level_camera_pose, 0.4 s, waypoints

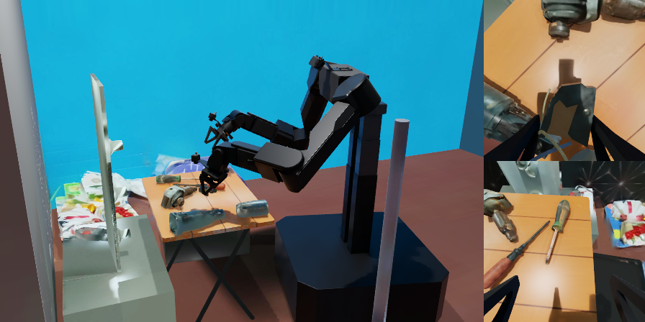R -138 669 2046, -71 64 -30, -39 0 92, 99. L -123 718 1656, -33 93 15, 44 1 90, 54. Camera 817, 0 34 94, 100 0 0
R466667761429564470461500592099 L469679664467593515544501590054

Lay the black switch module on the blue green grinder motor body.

L465680648466594508526501597013
